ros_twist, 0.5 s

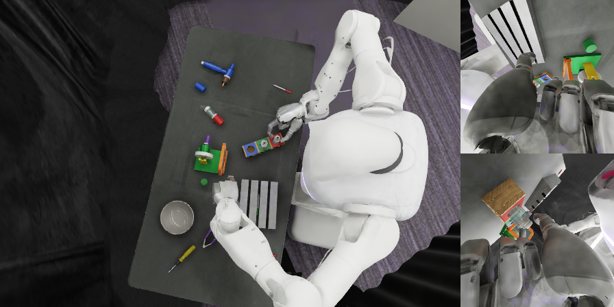R 250 -127 71, 26 81 -53, -95 30 -1, 35, tips -52 -67 199, -50 -111 197, -28 -72 101, -7 -73 95, 13 -82 86. L 405 140 169, 1 1 -100, 48 -88 0, 68, tips -56 53 199, -54 133 198, -26 75 101, -7 77 96, 12 80 85. Camera 393 244 1402, 3 -20 -98, -99 -14 0

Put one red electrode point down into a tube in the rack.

right_twist: {linear: {x: 0.174, y: -0.085, z: 0.073}, angular: {x: -0.44, y: -0.19, z: 0.03}}
right_gripper: {position: 0.038}
right_thumb: {thumb_x: 0.000, thumb_y: 0.000, thumb_z: 0.000}
right_index: {index_x: 0.000, index_y: 0.000, index_z: 0.000}
right_middle: {middle_x: 0.000, middle_y: 0.000, middle_z: 0.000}
right_ring: {ring_x: 0.000, ring_y: 0.000, ring_z: 0.000}
right_little: {little_x: 0.000, little_y: 0.000, little_z: 0.000}
left_twist: {linear: {x: 0.000, y: 0.000, z: 0.000}, angular: {x: 0.00, y: 0.00, z: 0.00}}
left_gripper: {position: 0.070}
left_thumb: {thumb_x: 0.000, thumb_y: 0.000, thumb_z: 0.000}
left_index: {index_x: 0.000, index_y: 0.000, index_z: 0.000}
left_middle: {middle_x: 0.000, middle_y: 0.000, middle_z: 0.000}
left_ring: {ring_x: 0.000, ring_y: 0.000, ring_z: 0.000}
left_little: {little_x: 0.000, little_y: 0.000, little_z: 0.000}
